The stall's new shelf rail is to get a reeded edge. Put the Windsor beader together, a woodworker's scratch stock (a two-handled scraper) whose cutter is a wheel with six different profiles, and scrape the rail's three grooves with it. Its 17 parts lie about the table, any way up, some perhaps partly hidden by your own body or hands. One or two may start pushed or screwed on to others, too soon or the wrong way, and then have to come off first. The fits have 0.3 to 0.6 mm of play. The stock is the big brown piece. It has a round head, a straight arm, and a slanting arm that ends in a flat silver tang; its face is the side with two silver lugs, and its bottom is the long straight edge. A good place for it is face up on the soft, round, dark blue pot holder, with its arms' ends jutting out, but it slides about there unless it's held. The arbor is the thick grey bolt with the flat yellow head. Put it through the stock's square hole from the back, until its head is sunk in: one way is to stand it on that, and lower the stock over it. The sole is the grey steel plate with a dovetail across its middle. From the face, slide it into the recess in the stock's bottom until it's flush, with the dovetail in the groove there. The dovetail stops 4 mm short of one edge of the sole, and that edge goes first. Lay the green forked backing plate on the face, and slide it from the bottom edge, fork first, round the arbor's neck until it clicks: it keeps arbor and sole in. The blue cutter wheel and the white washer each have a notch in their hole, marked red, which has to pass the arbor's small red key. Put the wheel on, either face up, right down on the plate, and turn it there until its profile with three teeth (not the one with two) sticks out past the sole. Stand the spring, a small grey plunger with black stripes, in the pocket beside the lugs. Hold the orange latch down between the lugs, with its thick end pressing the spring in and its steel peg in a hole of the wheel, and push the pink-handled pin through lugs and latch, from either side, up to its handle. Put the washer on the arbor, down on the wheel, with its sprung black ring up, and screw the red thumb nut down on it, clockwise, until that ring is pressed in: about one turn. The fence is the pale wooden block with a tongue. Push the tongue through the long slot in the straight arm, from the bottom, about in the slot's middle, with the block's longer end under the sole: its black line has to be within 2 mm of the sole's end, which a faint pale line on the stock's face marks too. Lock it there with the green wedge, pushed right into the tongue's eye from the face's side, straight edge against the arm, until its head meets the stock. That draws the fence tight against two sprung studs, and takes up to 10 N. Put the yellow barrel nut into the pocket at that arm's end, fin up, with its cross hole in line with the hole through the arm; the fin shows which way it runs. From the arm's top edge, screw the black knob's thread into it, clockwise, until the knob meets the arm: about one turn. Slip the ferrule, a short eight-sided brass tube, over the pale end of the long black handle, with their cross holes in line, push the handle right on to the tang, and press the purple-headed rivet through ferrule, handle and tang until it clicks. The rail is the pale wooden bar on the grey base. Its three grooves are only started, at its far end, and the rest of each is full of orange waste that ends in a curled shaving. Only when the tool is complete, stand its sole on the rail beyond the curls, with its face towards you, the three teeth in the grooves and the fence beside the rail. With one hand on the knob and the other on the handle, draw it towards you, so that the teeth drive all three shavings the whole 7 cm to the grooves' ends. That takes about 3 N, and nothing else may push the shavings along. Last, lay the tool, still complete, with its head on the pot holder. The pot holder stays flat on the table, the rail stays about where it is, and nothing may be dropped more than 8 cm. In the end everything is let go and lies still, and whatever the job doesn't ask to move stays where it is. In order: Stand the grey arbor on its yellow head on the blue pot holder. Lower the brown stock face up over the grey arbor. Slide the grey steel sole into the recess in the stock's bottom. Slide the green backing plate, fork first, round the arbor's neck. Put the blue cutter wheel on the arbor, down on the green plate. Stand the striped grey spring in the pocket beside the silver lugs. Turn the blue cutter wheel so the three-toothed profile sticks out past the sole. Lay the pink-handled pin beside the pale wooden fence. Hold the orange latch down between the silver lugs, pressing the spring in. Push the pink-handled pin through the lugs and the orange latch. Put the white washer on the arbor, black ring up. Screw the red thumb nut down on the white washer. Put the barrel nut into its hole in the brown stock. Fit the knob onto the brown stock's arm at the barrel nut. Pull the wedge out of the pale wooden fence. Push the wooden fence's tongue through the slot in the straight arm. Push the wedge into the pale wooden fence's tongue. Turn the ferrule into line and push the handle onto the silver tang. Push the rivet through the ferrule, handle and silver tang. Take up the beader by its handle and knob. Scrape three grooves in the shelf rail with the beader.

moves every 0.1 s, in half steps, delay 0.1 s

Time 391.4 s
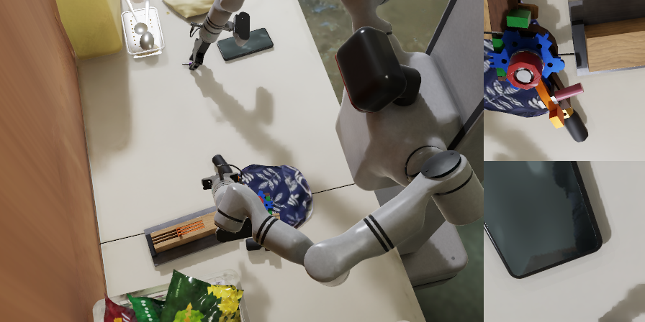C563 R463844513462592501499500400030e524724512 L487811403488579560402500480000e539737323

hold
hold
R502504498500500500484
R502506498500500500484
R502506496498498500490
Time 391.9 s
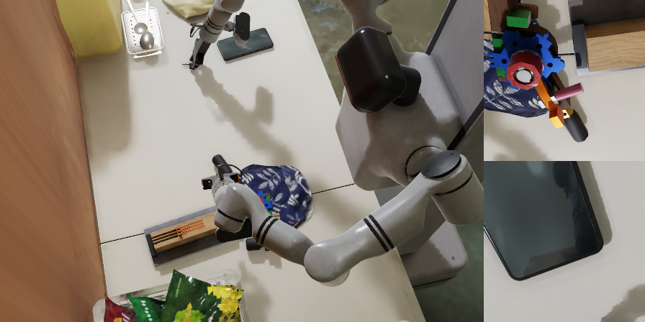C563 R464845512462593501499500400016e525725512 L487811403488579560402500480000e539737323

hold
R502502504
hold
hold
R500500500500500500486
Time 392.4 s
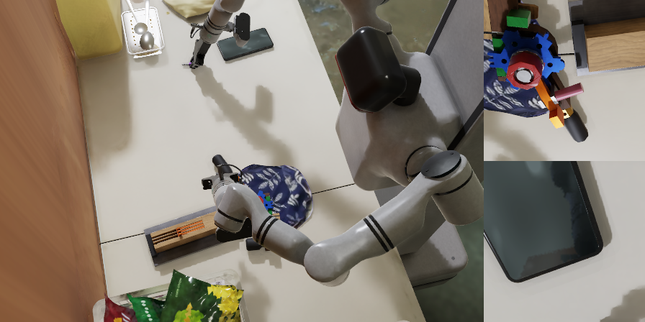C563 R464845512462592500500500400015e525726513 L487811403488579560402500480000e539737323

R500500500500502500486
R500500500500500500490
R500500498500498500490
R500500500500502500490
hold
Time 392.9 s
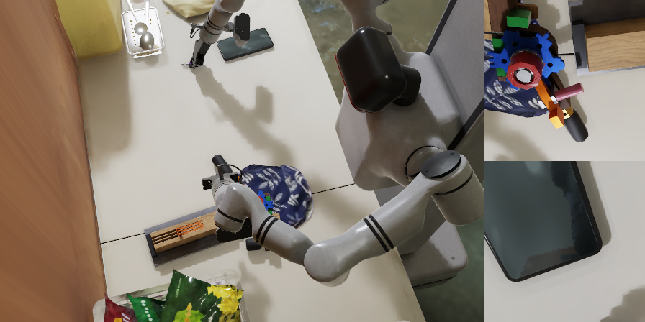C563 R464845513462592500499500400011e525725512 L487811403488579560402500480000e539737323

hold
hold
hold
R500480500
R500458500
R497448492494506500490
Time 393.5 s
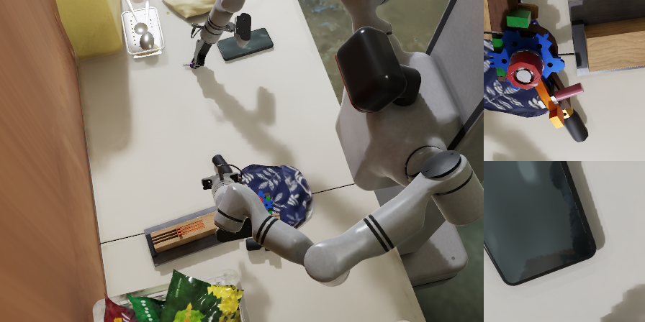C563 R465842511463593499499499400011e525723513 L487811403488579560402500480000e539737323

R499452482488510501490
R511470461480518497490
R517484453473524494490
R520490446469524492490
R522492448469524492490
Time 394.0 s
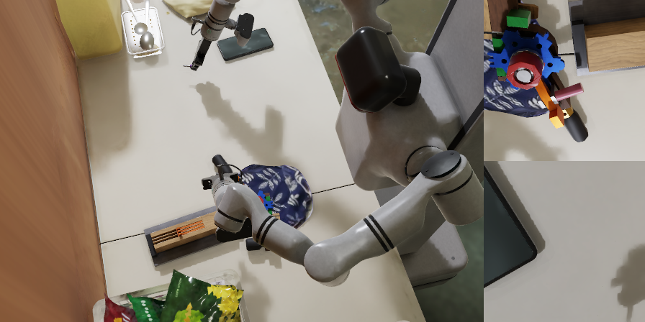C563 R466835500464592486483479404011e528717515 L487811403488579560402500480000e539737323

R526494448471524490490
R522492446471526490490
R520492444471524490490
R522492444471524488490
R522494442471524486490
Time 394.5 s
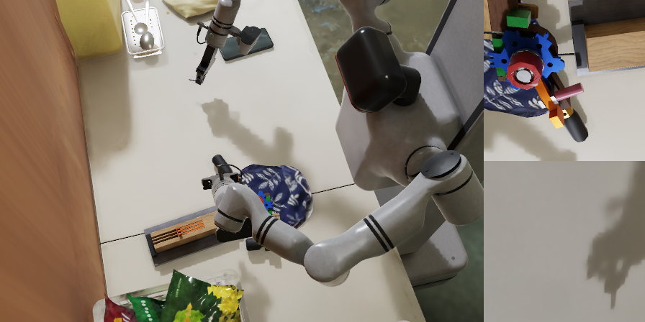C563 R471832485467589469461458418011e532719518 L487811403488579560402500480000e539737323

R522494440471522484490
R524494440471522484490
R522494440473522484490
R524494440473522482490
R522492438471522482490
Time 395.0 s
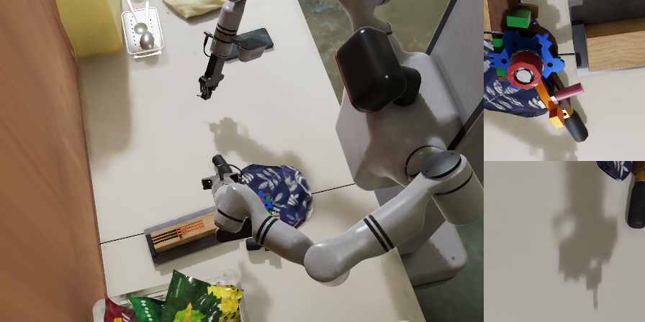C563 R476830469471584453440446441011e533722519 L487811403488579560402500480000e539737323

R522494438470522480490
R524494438472520480490
R522494438472520480490
R522494438472518478490
R522494438472518478490
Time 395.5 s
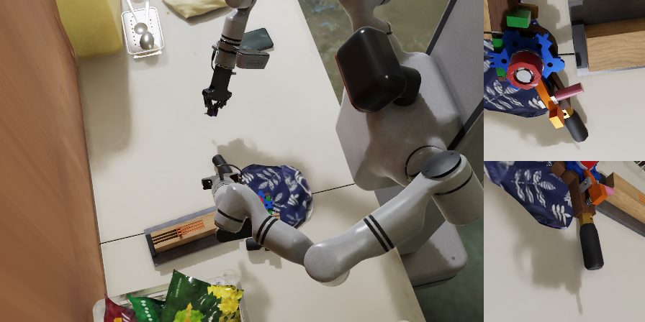C563 R482828453476574438422447467011e534727519 L487811403488579560402500480000e539737323

R520492440472518478490
R522492440472518476490
R520492438474518474490
R520492438474516474490
R522492438474514476490
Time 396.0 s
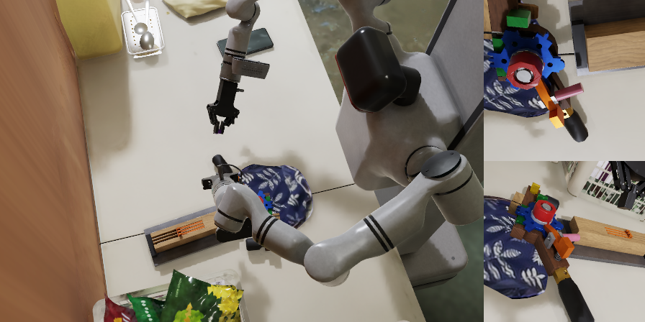C563 R486825438480563425409460492011e535735517 L487811403488579560402500480000e539737323

R522492438474514474490
R522492438474514472490
R520494438474512472490
R521494436474510472490
R522492438476510474490
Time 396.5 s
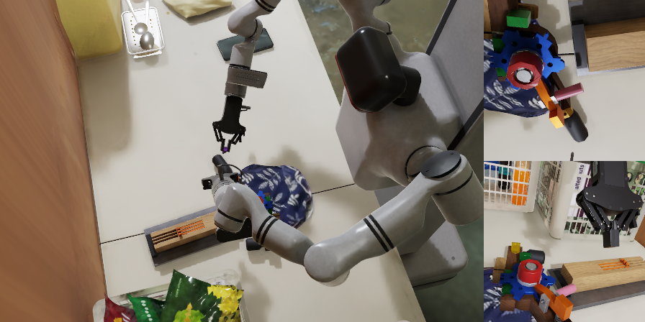C563 R491823422483548414402484510011e534743512 L487811403488579560402500480000e539737323

R520492446480508475490
R513498465487504483490
R508510477491502489490
R507518481491502491490
R507518483493502492490
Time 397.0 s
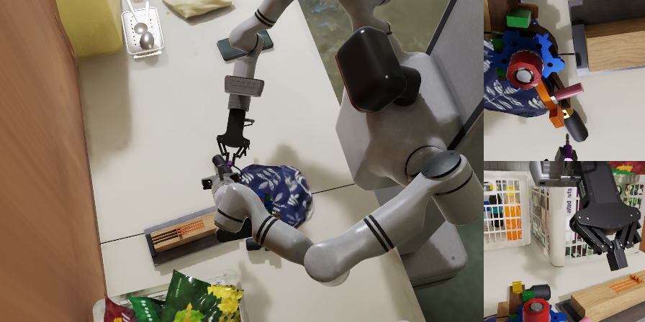C563 R493823414486540409401499515011e534750508 L487811403488579560402500480000e539737323

R505516488
R504516496
R502516498
R502514498
R504514498
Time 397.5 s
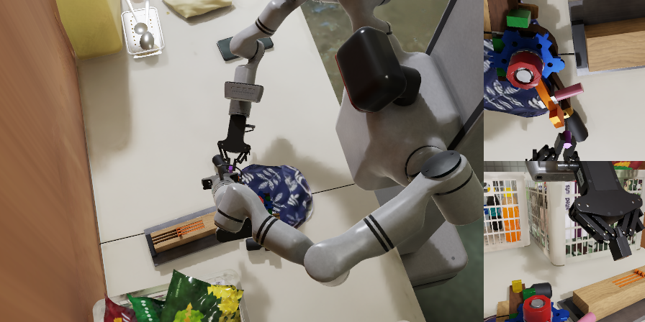C563 R494827413485538409401501516011e534754504 L487811403488579560402500480000e539737323

R504514498
R504508498
hold
hold
hold
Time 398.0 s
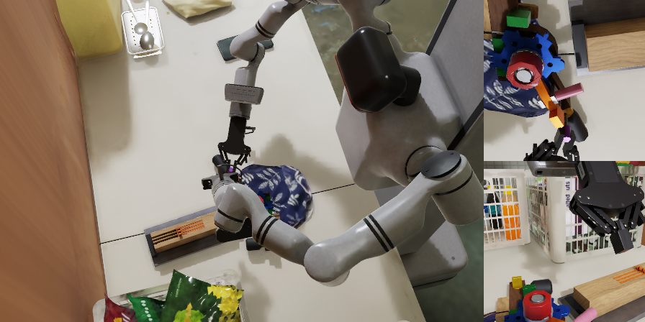C563 R494829413486538409401501516011e534755503 L487811403488579560402500480000e539737323

R502504500
R502506500
R502504500
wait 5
R500504502
R500508502
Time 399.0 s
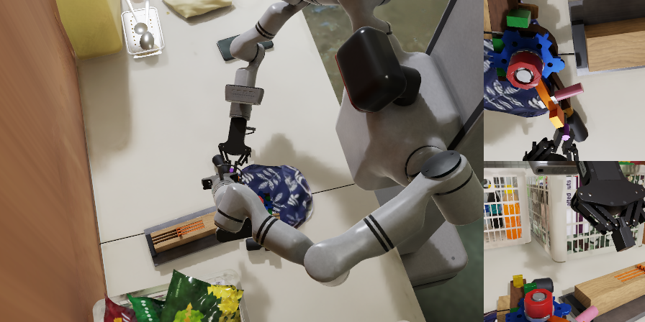C563 R494829413486538409401501516011e534756502 L487811403488579560402500480000e539737323

R500508500
R500506498
R500504498
hold
hold
